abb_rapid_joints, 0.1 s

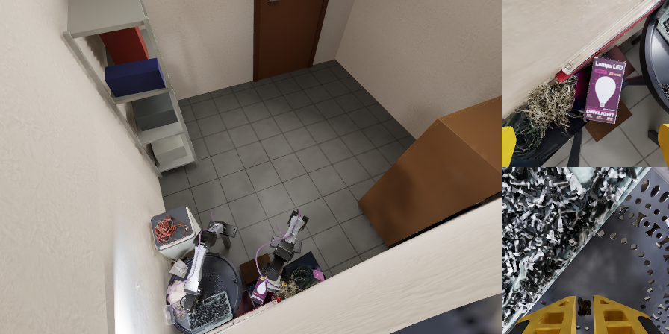R joints 1 123 102 -63 -1 16, 438 -220 70, 11 2 -99, -26 -96 -5, 8. L joints -16 79 98 -83 -7 -13, 281 172 297, 46 0 -89, -1 -100 0, 93. Camera 448 92 1635, -52 -13 -85, -24 97 0
T_ROB_R: MoveAbsJ [1.1,122.5,102.4,-63.4,-1.0,16.4], vmax, fine, tool0;
T_ROB_R: g_MoveTo 7.6;
T_ROB_L: MoveAbsJ [-15.9,78.7,98.1,-82.7,-7.1,-13.3], vmax, fine, tool0;
T_ROB_L: g_MoveTo 93.0;

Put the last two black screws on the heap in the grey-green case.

T_ROB_R: MoveAbsJ [3.2,127.5,112.4,-67.3,-3.0,19.4], vmax, fine, tool0;
T_ROB_R: g_MoveTo 0.0;
